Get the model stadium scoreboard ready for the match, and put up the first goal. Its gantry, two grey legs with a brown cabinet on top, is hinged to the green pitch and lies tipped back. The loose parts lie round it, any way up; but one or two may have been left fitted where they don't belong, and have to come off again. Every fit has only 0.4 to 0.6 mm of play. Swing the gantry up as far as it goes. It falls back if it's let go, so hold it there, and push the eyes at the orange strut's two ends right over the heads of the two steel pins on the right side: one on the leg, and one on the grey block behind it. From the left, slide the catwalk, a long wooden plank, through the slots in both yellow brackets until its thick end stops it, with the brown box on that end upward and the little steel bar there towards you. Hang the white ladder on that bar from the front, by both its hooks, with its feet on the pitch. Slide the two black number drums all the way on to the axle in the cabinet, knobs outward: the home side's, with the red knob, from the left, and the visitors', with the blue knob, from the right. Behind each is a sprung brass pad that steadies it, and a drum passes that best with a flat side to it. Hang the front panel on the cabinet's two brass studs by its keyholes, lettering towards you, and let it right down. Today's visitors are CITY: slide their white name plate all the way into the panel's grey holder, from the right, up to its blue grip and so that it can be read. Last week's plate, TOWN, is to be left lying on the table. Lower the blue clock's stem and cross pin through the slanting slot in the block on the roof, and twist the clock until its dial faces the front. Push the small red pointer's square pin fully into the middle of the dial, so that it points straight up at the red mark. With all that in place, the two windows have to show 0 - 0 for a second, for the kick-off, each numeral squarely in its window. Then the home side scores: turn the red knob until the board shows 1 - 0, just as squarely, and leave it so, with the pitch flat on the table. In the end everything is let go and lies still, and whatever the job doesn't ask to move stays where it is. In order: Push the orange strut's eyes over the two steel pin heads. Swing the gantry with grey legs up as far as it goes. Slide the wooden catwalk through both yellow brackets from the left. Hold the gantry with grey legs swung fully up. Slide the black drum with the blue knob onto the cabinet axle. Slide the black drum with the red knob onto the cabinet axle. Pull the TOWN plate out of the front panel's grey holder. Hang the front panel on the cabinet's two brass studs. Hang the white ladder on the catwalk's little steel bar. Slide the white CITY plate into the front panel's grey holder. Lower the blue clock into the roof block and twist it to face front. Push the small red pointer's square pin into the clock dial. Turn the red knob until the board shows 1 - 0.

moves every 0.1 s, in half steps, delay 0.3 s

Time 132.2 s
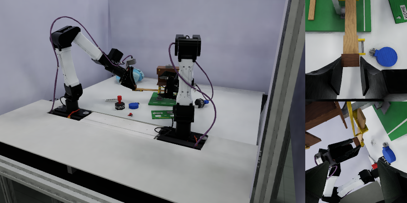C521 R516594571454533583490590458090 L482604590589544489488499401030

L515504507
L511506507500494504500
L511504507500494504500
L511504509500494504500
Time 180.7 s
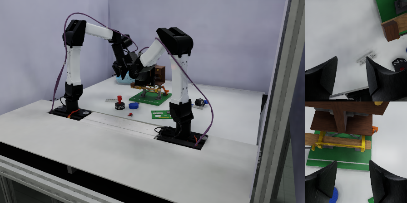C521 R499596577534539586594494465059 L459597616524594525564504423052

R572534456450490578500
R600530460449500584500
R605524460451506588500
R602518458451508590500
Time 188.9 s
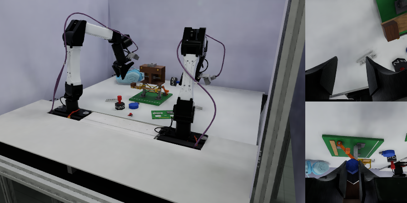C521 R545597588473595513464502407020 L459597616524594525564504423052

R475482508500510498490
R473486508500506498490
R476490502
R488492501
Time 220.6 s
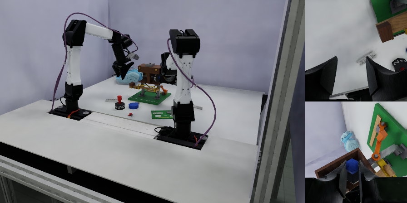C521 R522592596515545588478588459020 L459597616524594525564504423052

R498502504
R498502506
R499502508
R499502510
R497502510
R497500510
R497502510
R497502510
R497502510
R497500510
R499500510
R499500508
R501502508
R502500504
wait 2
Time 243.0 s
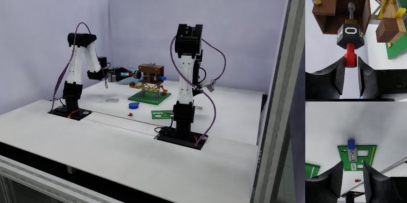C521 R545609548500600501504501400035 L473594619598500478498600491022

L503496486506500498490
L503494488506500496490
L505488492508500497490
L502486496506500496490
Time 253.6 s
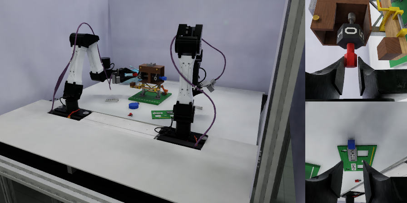C521 R544609548500600501504501400035 L480594615598500479499600494022

L506502496
L504502496
L502500498
hold
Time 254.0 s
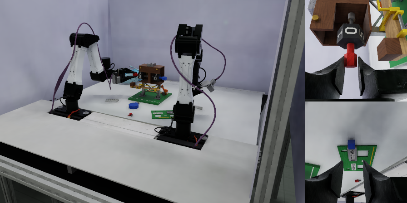C521 R544609548500600501504501400035 L480594615598500479499600493022

hold
hold
hold
hold
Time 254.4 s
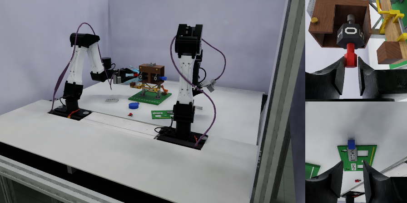C521 R544609548500600501504501400035 L481594615598500479499600493022

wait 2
L502500498
L506500496
L510500495
L513500493
L515500491
L517500491
L517500491
L517500491
L517500491
L517500493
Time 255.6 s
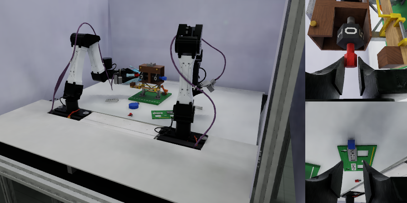C521 R544609548500600501504501400035 L483594614598500479499600493022

L515500493
L512500495
L512500495
L512500495
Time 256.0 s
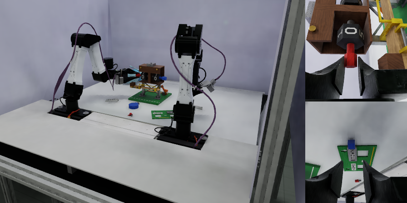C521 R544609548500600501504501400035 L485594613598500479499600493022

L510500497
L508500497
L506500498
L506500498
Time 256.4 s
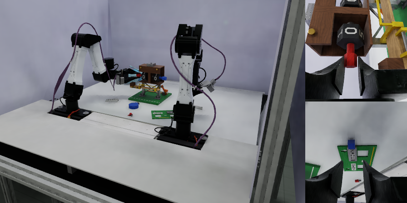C521 R544609548500600501504501400035 L486594612598500480499600493022

L506500498
L504500498
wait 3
L502500500500502500514
L502500500500502500512
L502500500500502500510
L498506500
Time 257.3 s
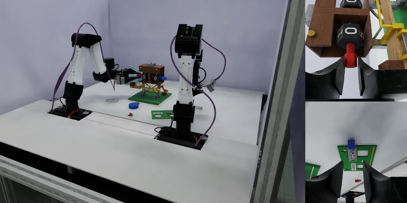C521 R544609548500600501504501400035 L486594612598500480499600493023

L496510500
L496510500
R496516504 L471510506
R492532505 L447510510
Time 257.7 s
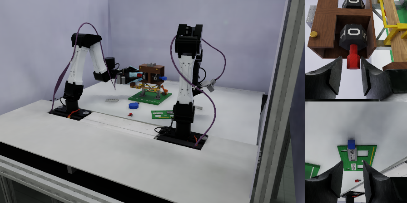C521 R544609548500600501504501400035 L487593612598499479499600495034

R489550507 L435510509
R489564509 L427508506
R491562511 L452502496
R495552516 L473496488
R499538516 L489496487
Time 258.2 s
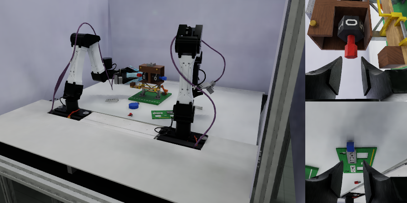C521 R544612547499600500504500400035 L481594615598500480499600493034

R501532516 L491500487
R499528512 L493500491
R499526508 L493500491
R498520506 L493500493
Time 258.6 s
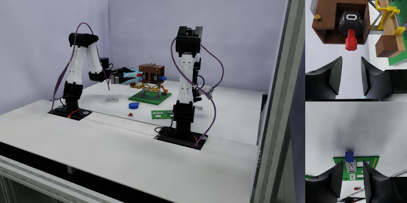C521 R543619547499600499505500400035 L478594615598500479499600494034

R498514506 L494500498
R498512506 L496502502
R498512504
R498512502
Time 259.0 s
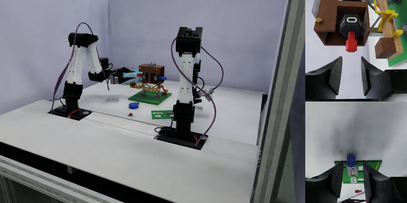C521 R543621548499600501505501400035 L477594614598500478499600494034

R496510502
R498506500
hold
hold
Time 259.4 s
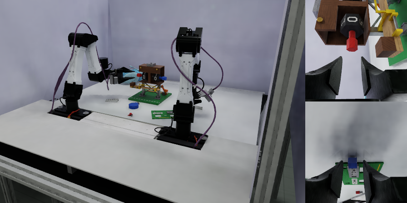C521 R543622549500600501504501400035 L477593614598499478499600495034

hold
hold
R500498498498500500470
R500498498498500500470
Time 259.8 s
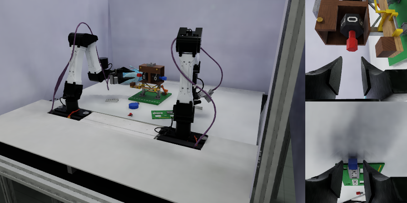C521 R543623549500600501504501400035 L477593614598499478499600494034

R500500498498500500479
R500498500498500500492
R500498500498500500492
R500498500498500500492
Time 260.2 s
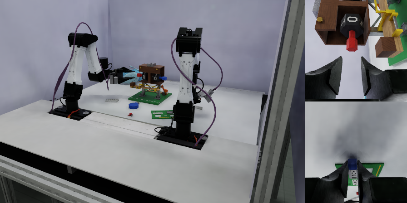C521 R543623549500600501503501400015 L477593614598499478499600494034

R504500498
R508500499
R512500501
R512500501
R516500501
R522500500
R528500500
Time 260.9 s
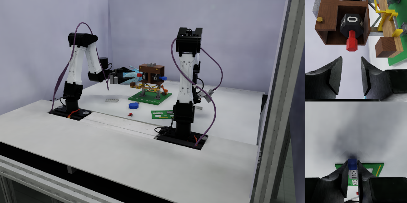C521 R543623549500600501503501400015 L477593614598499478499600494034

R534500503
R536500503
R540498503500498494490
R540498505502498494490
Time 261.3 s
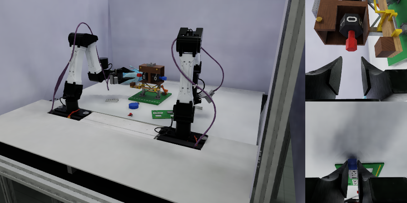C521 R544623549497600500502500400015 L477594614598500478499600494034

R540498505502498494490
R534498505502496494490
R526498506502494494490
R522498506503494492490
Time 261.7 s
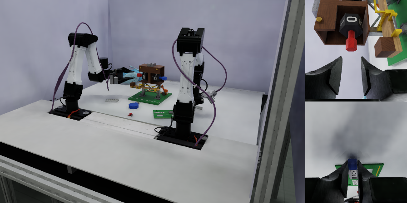C521 R547623548496600500501500400015 L477594614598500478499600494034

R519498508503496492490
R519498508501496492490
R520498506501496492490
R520498506502498494490
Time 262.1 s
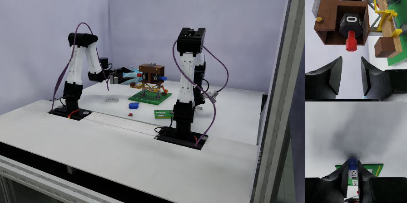C521 R548623548496600500501500400015 L477594614598500478499600494034

R518498505502498494490
R512500505
R506500504
R502500506
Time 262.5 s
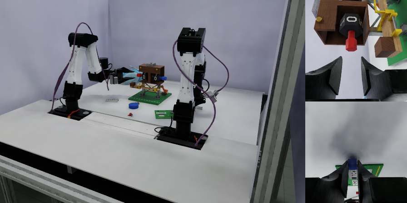C521 R549623548497600500503500400015 L477594614598500478499600494034

R502500506
R502500504
R502500504
R502500504
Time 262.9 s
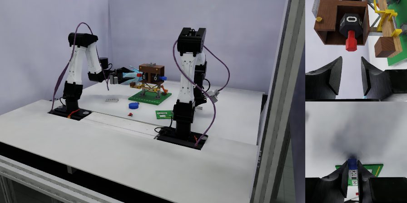C521 R550623548499600500504500400015 L477594614598500478499600494034

R502500504
R502500504
R502500504
R502500504
R502500504
R502500504 L495494484496498502466
R502500504 L491488467490496505466
R500500504 L484492426469490514478
R500500504 L484486396452484520500
R502500504 L494498373432478529500
L505518364413472537500
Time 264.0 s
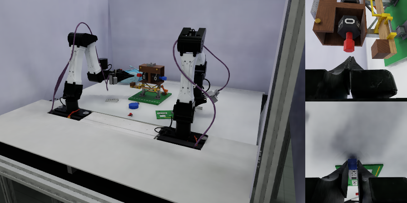C521 R550623548499600500504500400015 L475594611598501479497599490000

R502500504 L523530367408476541500
L532538374408478543500
L543554387408482549500
L548568400409482555500
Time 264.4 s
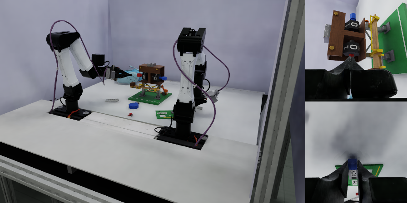C521 R550623548499600500504500400015 L475587590598505483490594468000

L553566416415480561500
L558556422423478564500
L560560431432474569500
L558568430438472575500
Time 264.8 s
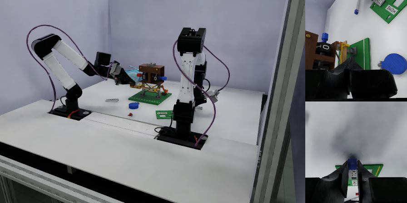C521 R550623548499600500504500400015 L482593568596520479471570434000

L557572438449468580500
L557574440457466583500
L583558442472470572500
L605544442481476559500
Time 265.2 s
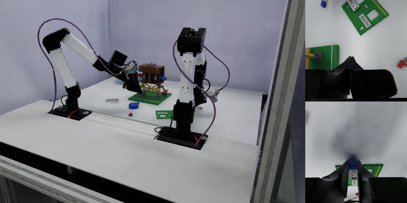C521 R550623549499600500504500400015 L493602556586546476459532415000

L610530449491484537500
L604518458497490518500
L556522474499494510500
L521526484499496508500
